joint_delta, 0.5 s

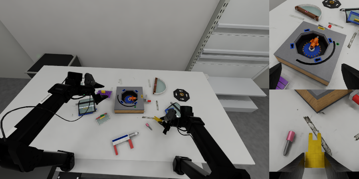R joints -3 69 40 -39 -38 -51, 251 -220 57, 38 59 -71, 83 -56 -2, 29. L joints -8 80 75 -37 40 35, 354 144 215, 43 -73 -54, -86 -51 0, 87. Camera -59 -33 739, 64 -1 -77, 2 -100 3

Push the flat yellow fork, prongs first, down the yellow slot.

R524602655420494728471 L500500500500500500501
